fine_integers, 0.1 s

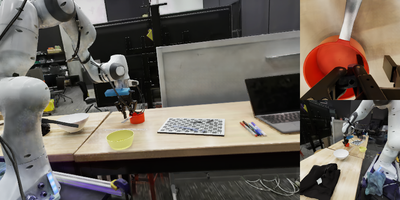R 579 -53 34, -1 -4 -100, 0 100 -4, 36. Camera -376 -596 375, 90 37 -23, 36 -93 -11
57913,-5325,3378,31,-31348,585,3554

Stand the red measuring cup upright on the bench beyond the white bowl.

58454,-5897,2782,106,-31388,889,3512
